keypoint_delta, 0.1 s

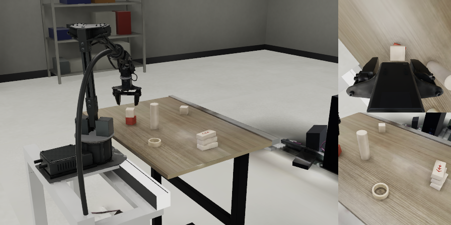R -148 402 1325, 1 97 23, 100 1 -6, 55. Camera 491, 0 32 95, 100 0 0

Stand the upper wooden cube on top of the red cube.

R501487494498499509507498506
